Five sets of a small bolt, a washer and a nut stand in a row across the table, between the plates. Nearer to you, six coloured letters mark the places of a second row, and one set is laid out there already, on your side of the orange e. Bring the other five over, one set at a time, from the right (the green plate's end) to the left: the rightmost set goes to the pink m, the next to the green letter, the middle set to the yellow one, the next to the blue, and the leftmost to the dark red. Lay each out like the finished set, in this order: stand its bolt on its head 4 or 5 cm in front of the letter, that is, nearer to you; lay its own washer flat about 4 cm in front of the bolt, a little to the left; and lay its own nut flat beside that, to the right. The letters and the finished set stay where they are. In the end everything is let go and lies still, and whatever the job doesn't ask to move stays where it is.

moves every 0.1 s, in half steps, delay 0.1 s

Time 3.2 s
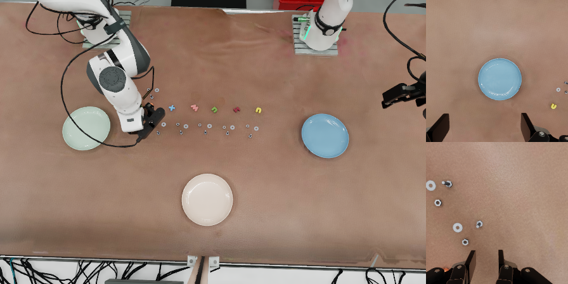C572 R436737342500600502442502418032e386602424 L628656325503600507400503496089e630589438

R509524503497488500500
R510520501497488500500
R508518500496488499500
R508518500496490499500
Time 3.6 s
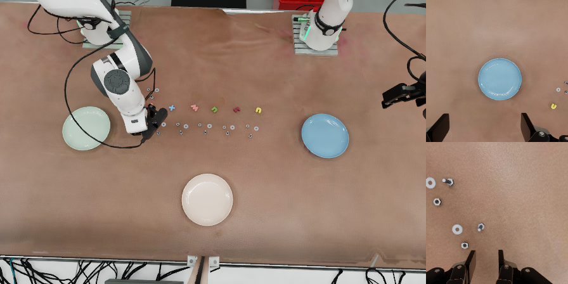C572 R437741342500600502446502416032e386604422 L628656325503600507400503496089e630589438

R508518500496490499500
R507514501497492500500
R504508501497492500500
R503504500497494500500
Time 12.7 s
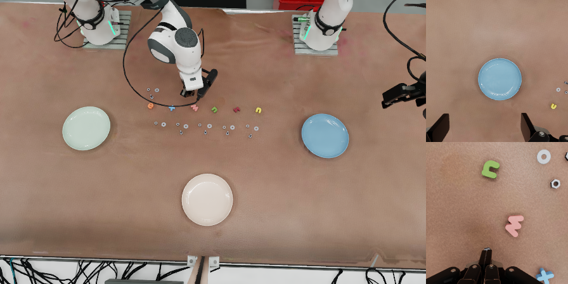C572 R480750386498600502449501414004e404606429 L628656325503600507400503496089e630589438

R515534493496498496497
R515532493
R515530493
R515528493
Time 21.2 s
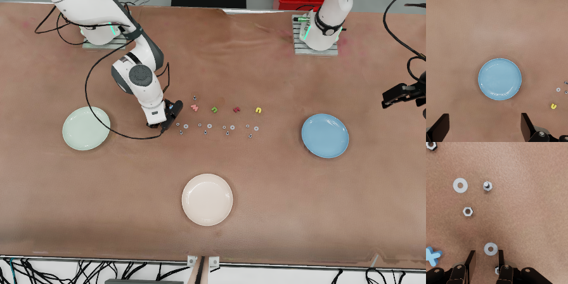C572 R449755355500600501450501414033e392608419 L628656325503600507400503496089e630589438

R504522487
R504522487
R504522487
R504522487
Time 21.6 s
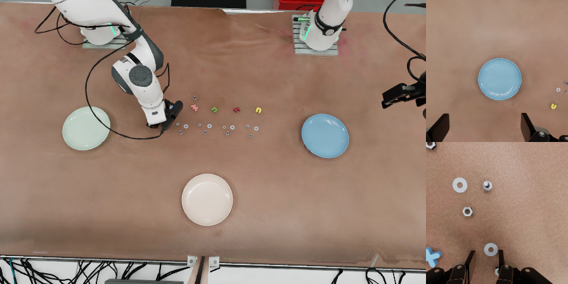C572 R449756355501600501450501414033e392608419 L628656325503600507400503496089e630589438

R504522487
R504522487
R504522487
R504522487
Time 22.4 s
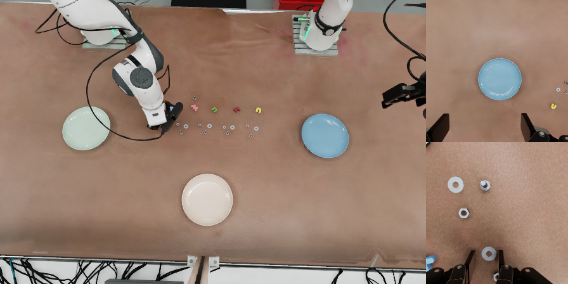C572 R449758354501600500450500414033e393610417 L628656325503600507400503496089e630589438

R501506496
R499506499
R499506499
R499506501
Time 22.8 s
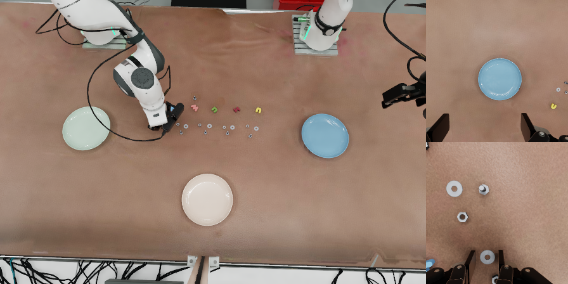C572 R449758353501600499450500414033e394610417 L628656325503600507400503496089e630589438

R499506501
R499506501503500500468
R499506501503500500468
R499506501503500500470
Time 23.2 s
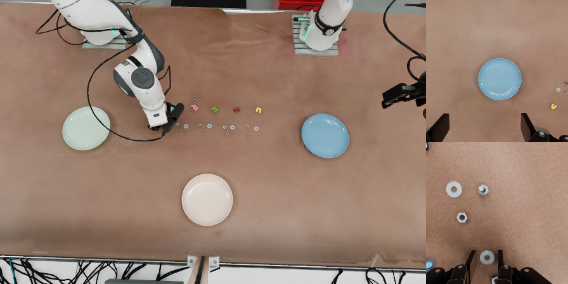C572 R450758353501600499450500414025e394610417 L628656325503600507400503496089e630589438

R494502506504500501482
R494500506504500501482
R494500506504500501482
R494500506
R494500506
R494500506
R494500506
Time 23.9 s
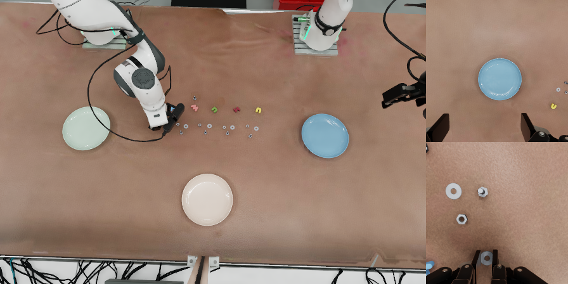C572 R450758353500600499450500414019e394610417 L628656325503600507400503496089e630589438

R496500507
R496500507
R496500507
R496486507
R496472507
R499448507
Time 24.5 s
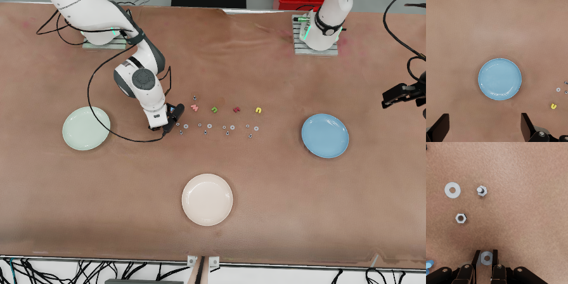C572 R449758353499600500449500414019e393610417 L628656325503600507400503496089e630589438

R502422507
R523412525
R542410546
R546422556
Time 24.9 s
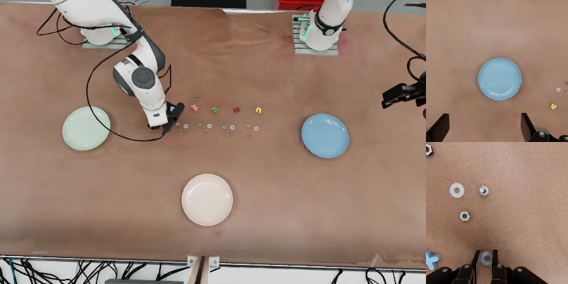C572 R451752354499600502450501414019e393608419 L628656325503600507400503496089e630589438

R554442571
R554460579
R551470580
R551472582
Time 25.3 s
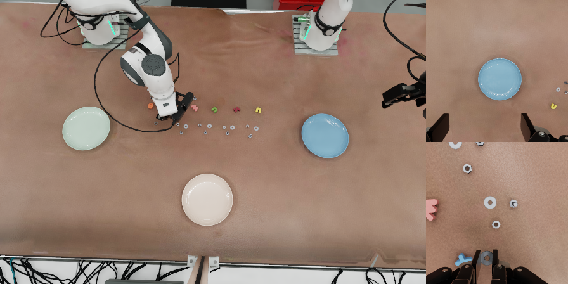C572 R461748363499600502451501413013e395606423 L628656325503600507400503496089e630589438

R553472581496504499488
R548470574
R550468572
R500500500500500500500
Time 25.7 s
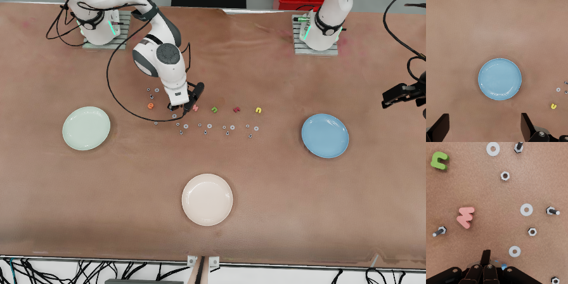C572 R471749373499600503450502414000e398606425 L628656325503600507400503496089e630589438

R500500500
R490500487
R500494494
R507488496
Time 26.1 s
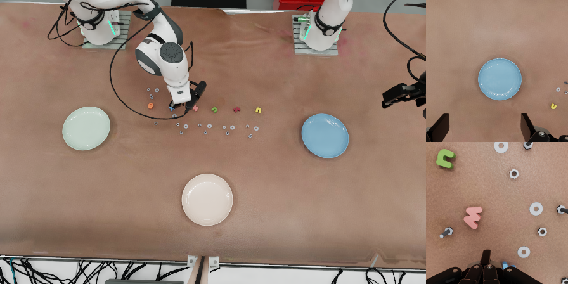C572 R470750374498600504449502414000e399606425 L628656325503600507400503496089e630589438

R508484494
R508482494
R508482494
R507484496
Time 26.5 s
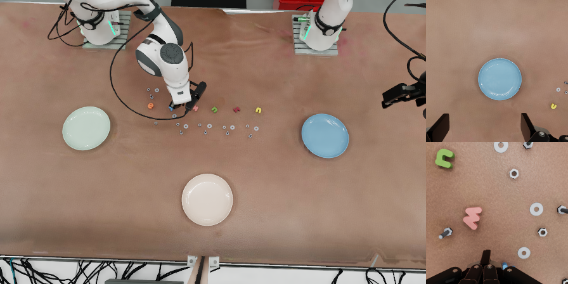C572 R470750374498600504449502414000e399607425 L628656325503600507400503496089e630589438

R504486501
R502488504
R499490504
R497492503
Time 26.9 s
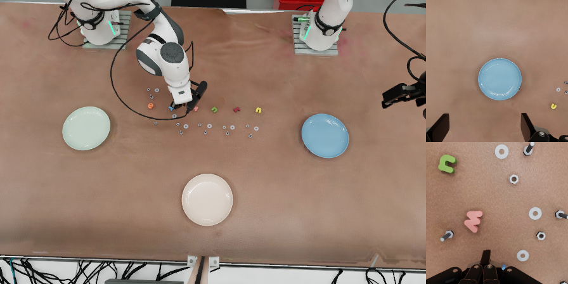C572 R471749373499600503450502414000e399606425 L628656325503600507400503496089e630589438

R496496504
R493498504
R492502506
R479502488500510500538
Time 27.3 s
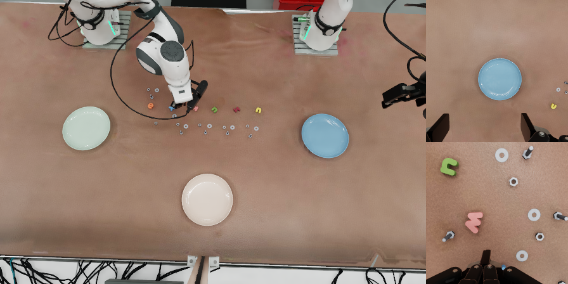C572 R471748373499600502450502413000e399606425 L628656325503600507400503496089e630589438

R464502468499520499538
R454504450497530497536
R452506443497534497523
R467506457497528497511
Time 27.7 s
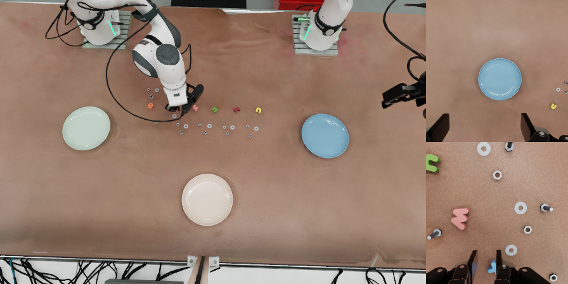C572 R465749367499600501442500418038e398606425 L628656325503600507400503496089e630589438

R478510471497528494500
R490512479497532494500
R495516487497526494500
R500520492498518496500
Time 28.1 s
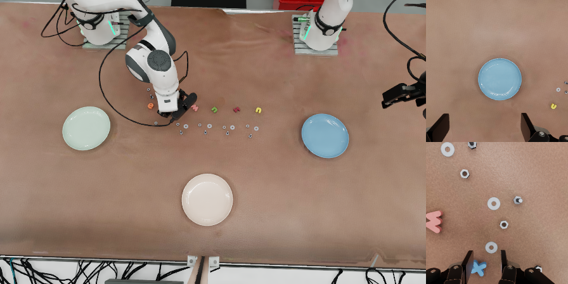C572 R462749363499600500434500425039e397606424 L628656325503600507400503496089e630589438

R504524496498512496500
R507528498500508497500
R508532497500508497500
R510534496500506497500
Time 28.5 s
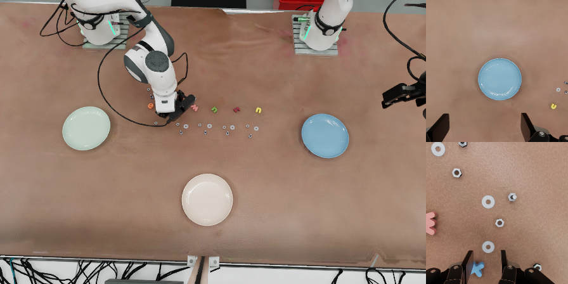C572 R460751363500600500431500427039e397606424 L628656325503600507400503496089e630589438

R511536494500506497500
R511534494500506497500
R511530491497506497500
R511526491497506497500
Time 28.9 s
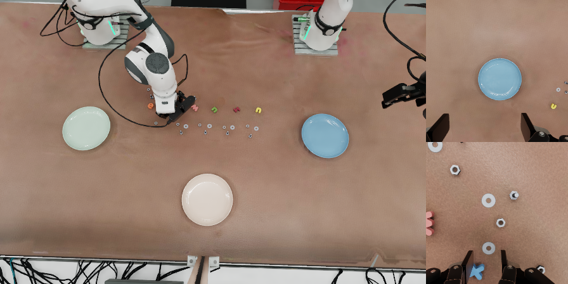C572 R460753364500600500431500427039e397607423 L628656325503600507400503496089e630589438

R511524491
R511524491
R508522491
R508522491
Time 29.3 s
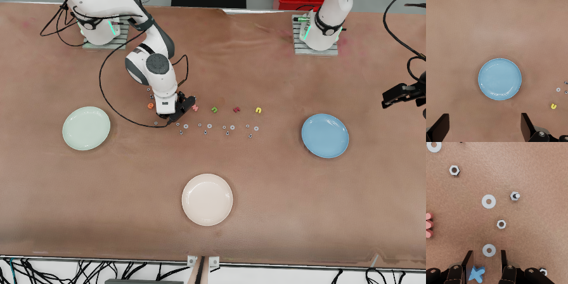C572 R461754364500600500431500428039e398608423 L628656325503600507400503496089e630589438

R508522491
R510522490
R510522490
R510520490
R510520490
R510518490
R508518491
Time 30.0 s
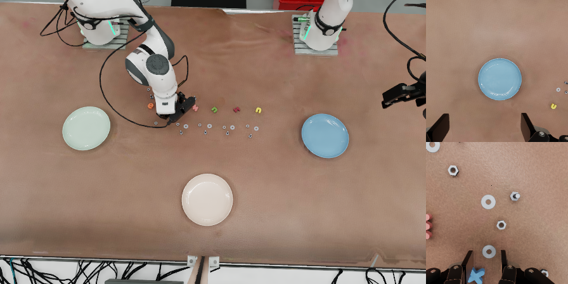C572 R461755364501600500430500429039e398608422 L628656325503600507400503496089e630589438

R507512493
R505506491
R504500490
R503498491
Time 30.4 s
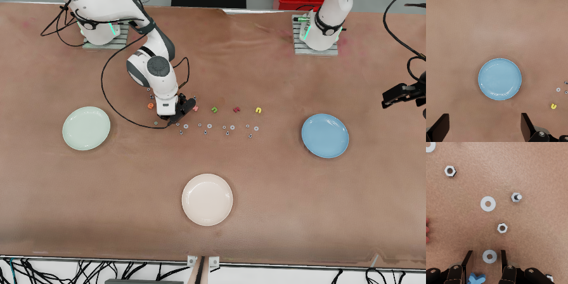C572 R462757363501600499429500429039e399609421 L628656325503600507400503496089e630589438

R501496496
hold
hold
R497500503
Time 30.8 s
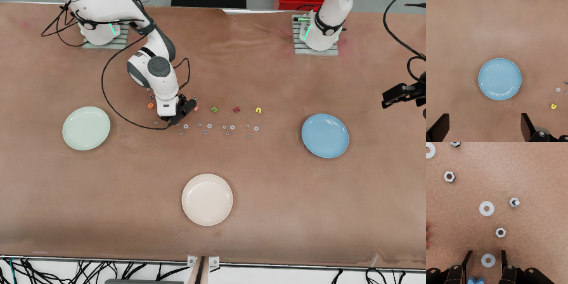C572 R462757362501600499429500429039e399610421 L628656325503600507400503496089e630589438

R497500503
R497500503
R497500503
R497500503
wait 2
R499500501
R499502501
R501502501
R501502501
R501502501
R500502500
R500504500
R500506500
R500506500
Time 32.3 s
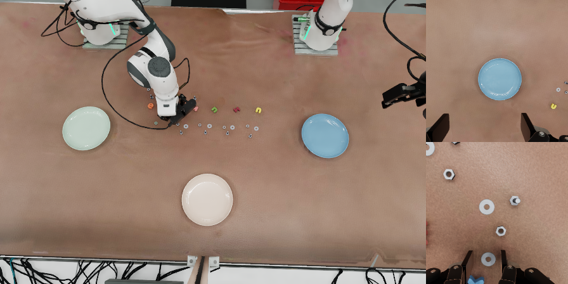C572 R462757363501600499429500429039e399610421 L628656325503600507400503496089e630589438

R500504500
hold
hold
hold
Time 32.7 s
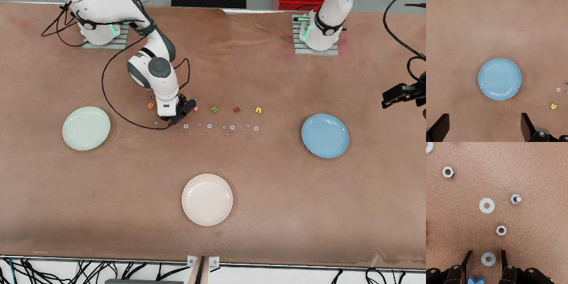C572 R462758363501600499429500429039e400610421 L628656325503600507400503496089e630589438

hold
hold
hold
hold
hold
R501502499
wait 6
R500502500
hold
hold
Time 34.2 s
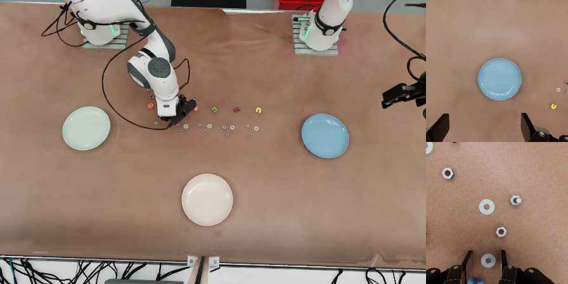C572 R462758363501600499429500429039e400610420 L628656325503600507400503496089e630589438

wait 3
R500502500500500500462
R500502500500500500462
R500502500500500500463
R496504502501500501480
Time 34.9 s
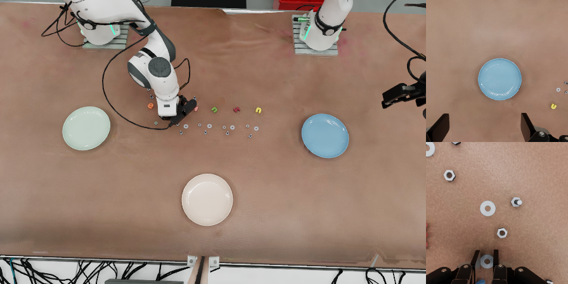C572 R462758363501600499429500429019e400610421 L628656325503600507400503496089e630589438

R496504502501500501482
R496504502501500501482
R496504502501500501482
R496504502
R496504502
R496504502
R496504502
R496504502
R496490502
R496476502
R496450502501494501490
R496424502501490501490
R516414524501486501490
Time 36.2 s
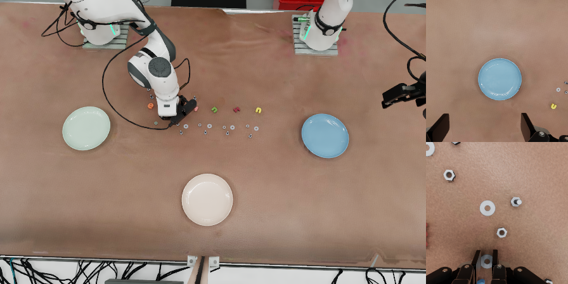C572 R462757362501600499430500429019e400610421 L628656325503600507400503496089e630589438

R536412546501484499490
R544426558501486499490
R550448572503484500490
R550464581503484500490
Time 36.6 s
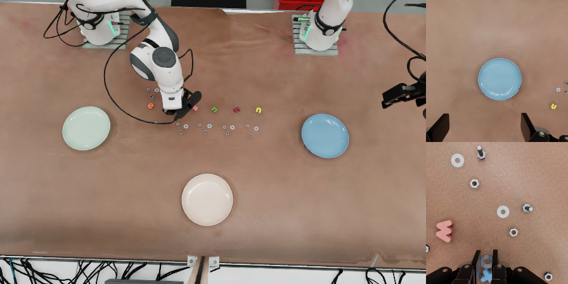C572 R469748367501600498435499424019e399606425 L628656325503600507400503496089e630589438

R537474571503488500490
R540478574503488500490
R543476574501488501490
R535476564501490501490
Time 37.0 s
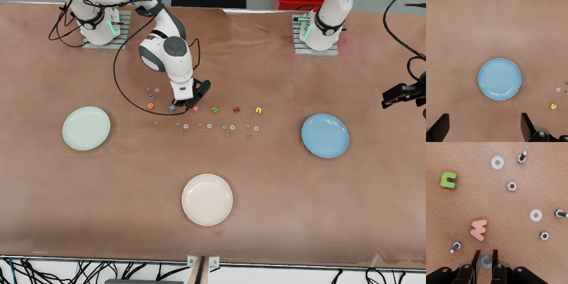C572 R477748376501600499441500420019e402606428 L628656325503600507400503496089e630589438

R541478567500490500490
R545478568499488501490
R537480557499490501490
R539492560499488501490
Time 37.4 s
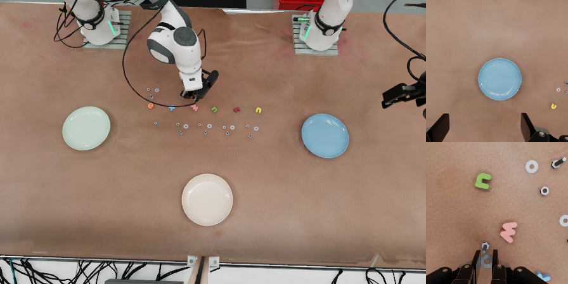C572 R484747385502600499445500416019e404606430 L628656325503600507400503496089e630589438

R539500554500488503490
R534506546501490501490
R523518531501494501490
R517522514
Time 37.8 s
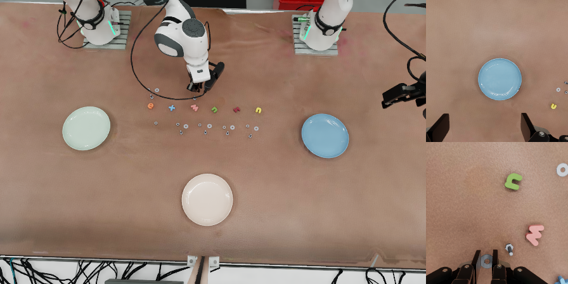C572 R488749392500600499449500414019e407606431 L628656325503600507400503496089e630589438

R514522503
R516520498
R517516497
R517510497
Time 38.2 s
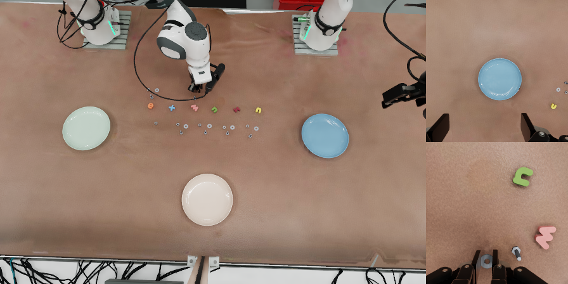C572 R488754393499600500450500413019e409609429 L628656325503600507400503496089e630589438

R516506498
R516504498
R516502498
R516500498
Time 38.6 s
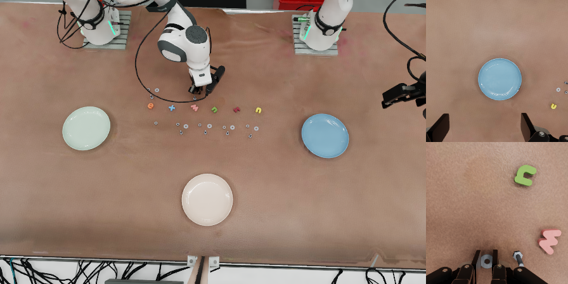C572 R488757393499600500450500413019e410611428 L628656325503600507400503496089e630589438

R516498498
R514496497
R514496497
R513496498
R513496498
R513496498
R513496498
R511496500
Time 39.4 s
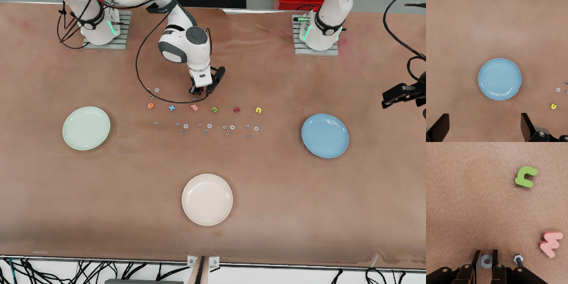C572 R489758393500600500450500413019e411611428 L628656325503600507400503496089e630589438

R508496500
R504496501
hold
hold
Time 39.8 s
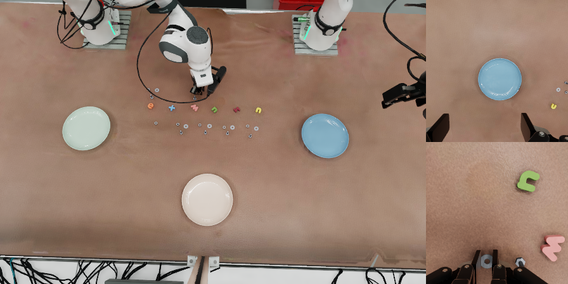C572 R490758393500600500450500413019e411612428 L628656325503600507400503496089e630589438

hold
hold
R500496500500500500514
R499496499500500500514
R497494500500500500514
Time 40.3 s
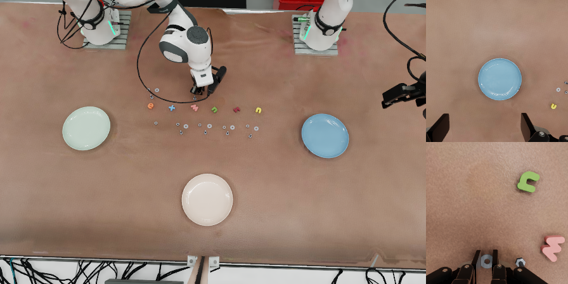C572 R490758393501600500450500413026e411612428 L628656325503600507400503496089e630589438

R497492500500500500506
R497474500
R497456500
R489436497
